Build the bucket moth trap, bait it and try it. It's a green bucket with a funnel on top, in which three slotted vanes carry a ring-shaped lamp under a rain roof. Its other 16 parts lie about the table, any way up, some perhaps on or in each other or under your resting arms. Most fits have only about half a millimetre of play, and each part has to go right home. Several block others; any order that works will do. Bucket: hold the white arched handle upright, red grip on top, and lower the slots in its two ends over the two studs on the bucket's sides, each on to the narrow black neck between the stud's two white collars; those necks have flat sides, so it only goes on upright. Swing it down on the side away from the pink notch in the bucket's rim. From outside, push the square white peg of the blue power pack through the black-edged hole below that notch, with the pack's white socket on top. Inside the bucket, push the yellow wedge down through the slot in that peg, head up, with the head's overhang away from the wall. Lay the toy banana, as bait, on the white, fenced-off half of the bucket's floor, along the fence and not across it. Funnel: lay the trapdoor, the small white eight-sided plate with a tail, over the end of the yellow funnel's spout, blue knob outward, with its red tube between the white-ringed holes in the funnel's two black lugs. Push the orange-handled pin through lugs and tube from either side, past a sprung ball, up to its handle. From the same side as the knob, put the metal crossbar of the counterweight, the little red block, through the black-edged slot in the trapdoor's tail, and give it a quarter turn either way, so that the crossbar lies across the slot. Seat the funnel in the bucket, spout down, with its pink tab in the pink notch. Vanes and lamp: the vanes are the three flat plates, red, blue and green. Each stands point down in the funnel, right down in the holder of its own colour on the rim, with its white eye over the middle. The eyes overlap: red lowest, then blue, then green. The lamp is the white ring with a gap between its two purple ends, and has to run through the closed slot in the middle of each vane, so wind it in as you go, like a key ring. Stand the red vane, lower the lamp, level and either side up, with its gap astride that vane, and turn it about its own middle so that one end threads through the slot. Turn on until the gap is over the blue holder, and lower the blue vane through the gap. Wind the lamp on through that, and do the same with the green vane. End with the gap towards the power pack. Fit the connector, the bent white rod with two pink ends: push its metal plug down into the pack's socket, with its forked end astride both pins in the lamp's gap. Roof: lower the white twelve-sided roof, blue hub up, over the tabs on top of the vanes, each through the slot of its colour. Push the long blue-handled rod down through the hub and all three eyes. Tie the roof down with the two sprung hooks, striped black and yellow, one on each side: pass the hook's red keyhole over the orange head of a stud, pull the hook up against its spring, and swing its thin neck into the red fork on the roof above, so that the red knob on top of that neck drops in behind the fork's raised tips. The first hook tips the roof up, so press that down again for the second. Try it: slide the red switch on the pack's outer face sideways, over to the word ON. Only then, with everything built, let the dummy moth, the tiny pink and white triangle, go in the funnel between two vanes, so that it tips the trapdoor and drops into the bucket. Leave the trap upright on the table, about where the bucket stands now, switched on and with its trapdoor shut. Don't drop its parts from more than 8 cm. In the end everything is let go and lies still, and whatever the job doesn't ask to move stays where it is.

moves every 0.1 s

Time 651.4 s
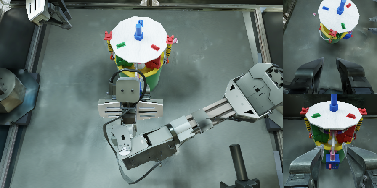C564 R494649333504528596600496497034 L452635366554584501482511598026

R499496492501499504500 L503497503
R499495493501499504500 L503497502499499500500
R500491494500499504500 L503497502
R500489495500499504500 L503498503
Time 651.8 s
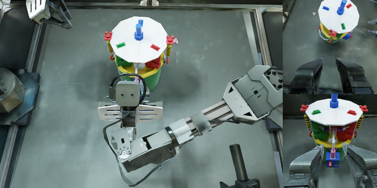C564 R493651332504528596600496497034 L452634366554584500481513597026

R500488495500499504500 L502499502
R500488495500499504500
R500488495500499504500
R500488496500499504500
